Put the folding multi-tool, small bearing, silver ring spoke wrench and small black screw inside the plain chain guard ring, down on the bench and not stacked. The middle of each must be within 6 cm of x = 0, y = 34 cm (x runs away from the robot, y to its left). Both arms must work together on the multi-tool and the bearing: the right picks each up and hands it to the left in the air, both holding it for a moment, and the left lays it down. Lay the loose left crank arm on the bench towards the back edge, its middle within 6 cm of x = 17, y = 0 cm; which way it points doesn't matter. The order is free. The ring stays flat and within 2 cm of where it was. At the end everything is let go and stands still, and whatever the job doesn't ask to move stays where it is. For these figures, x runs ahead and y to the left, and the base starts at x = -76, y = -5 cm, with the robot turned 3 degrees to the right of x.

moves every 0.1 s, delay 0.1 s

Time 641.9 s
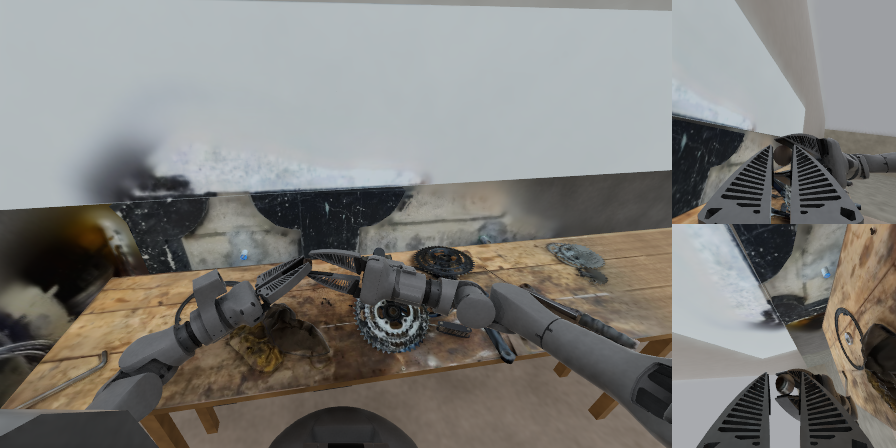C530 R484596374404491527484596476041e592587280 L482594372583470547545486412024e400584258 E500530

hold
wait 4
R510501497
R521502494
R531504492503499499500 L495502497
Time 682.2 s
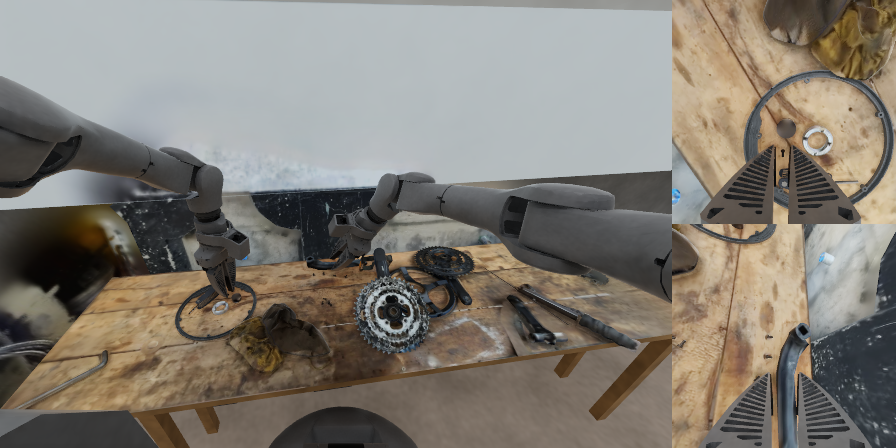C529 R498635424456586528486463592033e569553322 L422637396497600501462500408018e421505325 E500530

R507464499 L498468501
R507468499 L497472500
R508475498 L497478500
R506481498 L497485500
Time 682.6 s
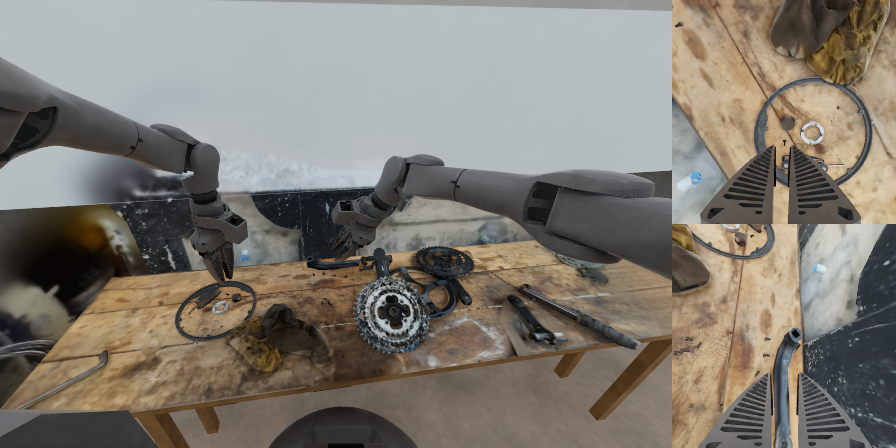C529 R501625423456586528486463592033e576549322 L422626397498600501462500408018e419499323 E500530

R505484499 L497488500
R503487500 L498492499
R502489500 L498494499
R501491500 L497497499
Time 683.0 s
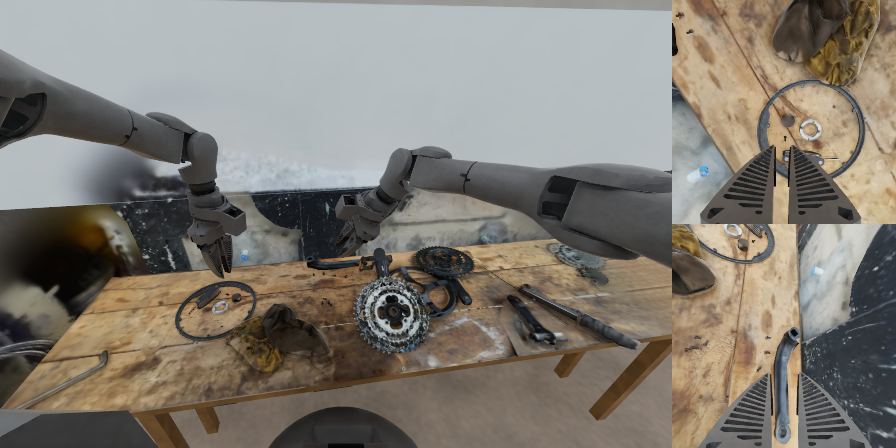C529 R502622422457586528486463592033e579548322 L423622397497600501462500408018e419496322 E500530

R500494501 L497500499e503497500
R499495501 L497501498e504497501
R498495501
R498495501
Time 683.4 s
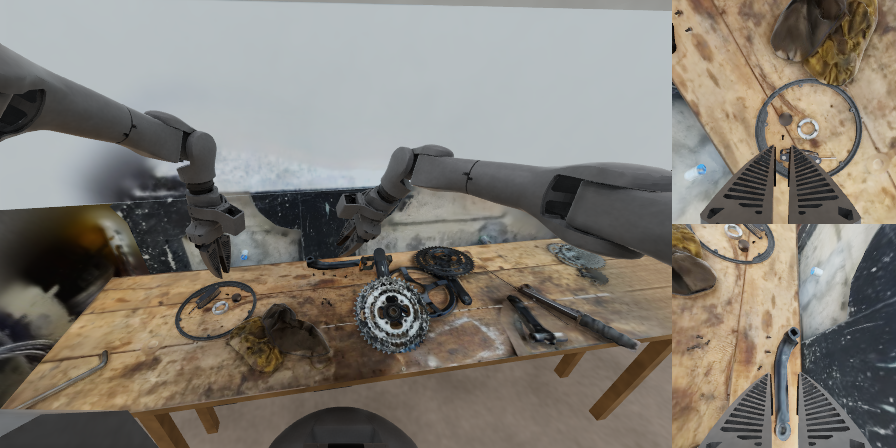C529 R503621422457586528486463592033e580547322 L422622396497600501463500407018e420495322 E500530

R498495501
R499497501
R499498501
hold
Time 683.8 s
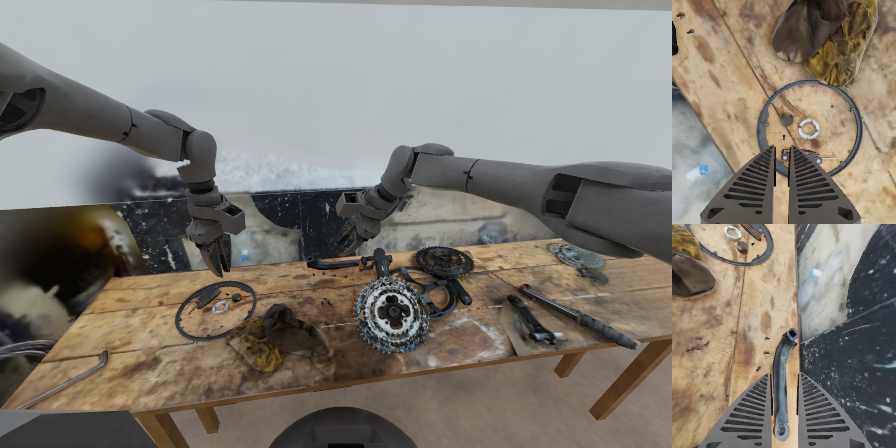C529 R502620422456585528486462592033e580547322 L422622396497600501462500407018e420495322 E500530

hold
hold
hold
hold
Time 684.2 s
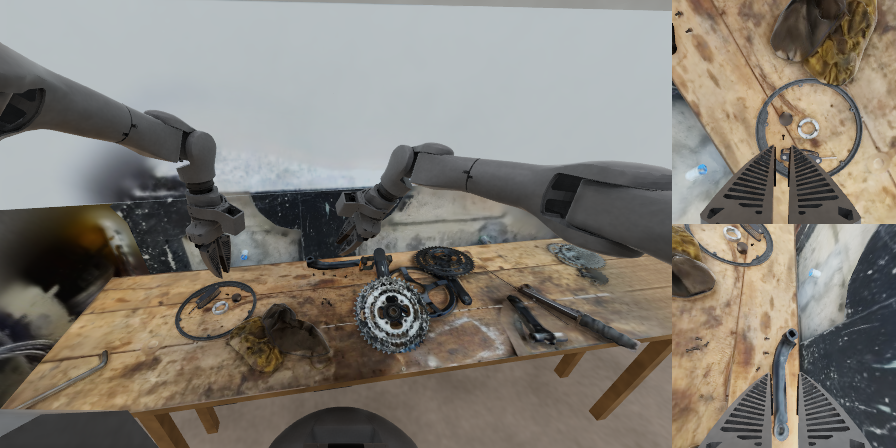C529 R502620422456585528487462592033e580547322 L422622396497600501462500407018e420495322 E500530

hold
hold
hold
hold
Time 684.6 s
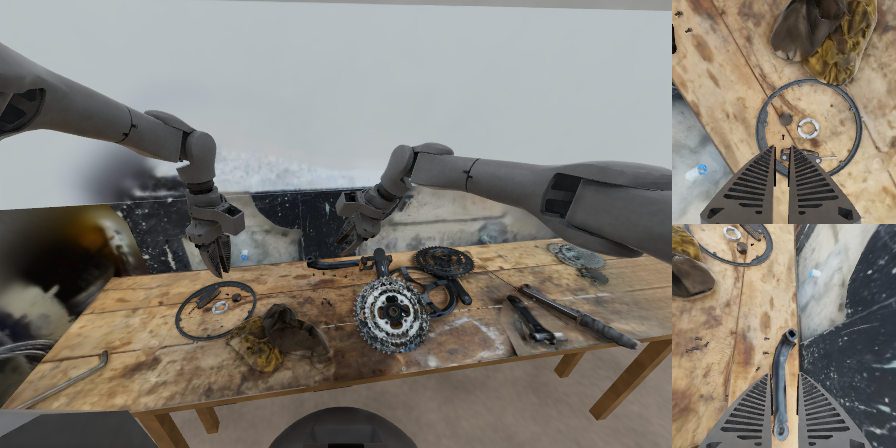C529 R502620422456585528487462592033e580547322 L422622396497600501462500408018e420495322 E500530

hold
hold
hold
hold
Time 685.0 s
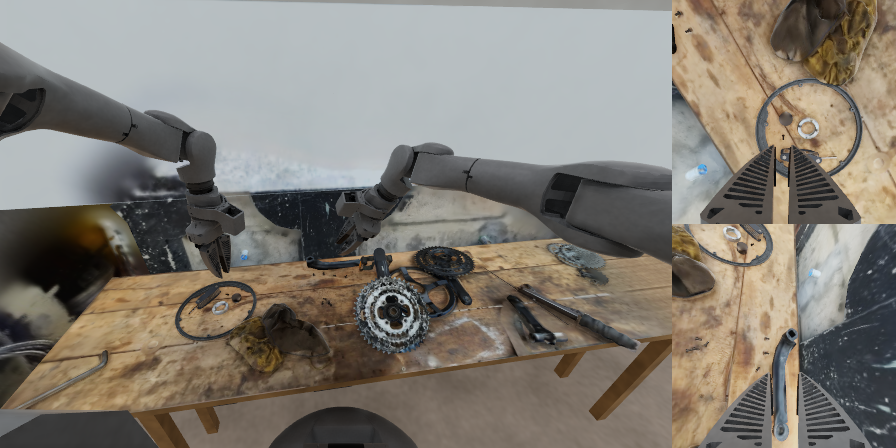C529 R502620422456585529487462592033e580547322 L422622396497600501462500408018e420495322 E500530

done
